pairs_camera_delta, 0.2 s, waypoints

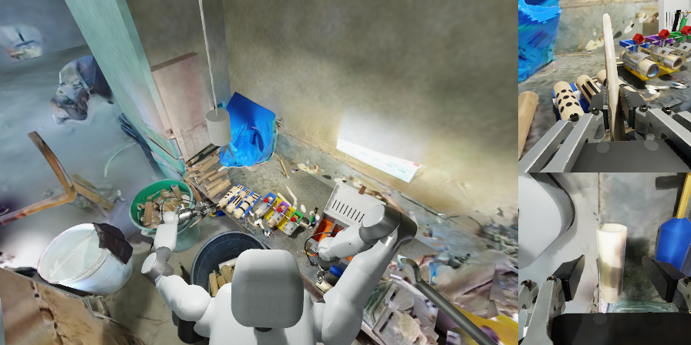R 340 560 1149, 14 75 65, 64 -56 52, 70. L -261 212 1384, 84 -18 50, 49 65 -58, 15. Camera 1335, 1 -67 -74

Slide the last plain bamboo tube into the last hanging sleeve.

R: position x=+4 y=+1 z=-2 rotation rx=-0.2 ry=+0.4 rz=-0.1 grip=+1 | L: position x=+0 y=+0 z=+0 grip=-15
